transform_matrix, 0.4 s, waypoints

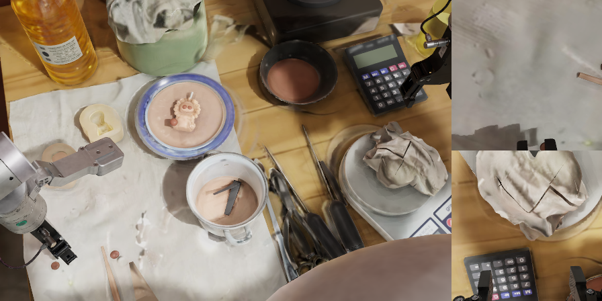R 404 -326 198, -6 0 -100, 4 100 0, 59. L 374 252 46, 0 0 -100, -87 -49 0, 12. Camera 102 55 810, 42 -11 -90, -25 -97 0
right matrix: -0.998 0.042 -0.057 0.404 0.042 0.999 0.000 -0.326 0.057 -0.003 -0.998 0.198; gripper: 0.059
left matrix: 0.491 -0.871 0.001 0.374 -0.871 -0.491 0.003 0.252 -0.002 -0.003 -1.000 0.046; gripper: 0.012

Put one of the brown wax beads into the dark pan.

right matrix: -0.997 0.041 -0.058 0.403 0.041 0.999 -0.001 -0.325 0.057 -0.003 -0.998 0.198; gripper: 0.060
left matrix: 0.489 -0.872 0.000 0.352 -0.872 -0.489 0.004 0.271 -0.004 -0.002 -1.000 0.068; gripper: 0.023
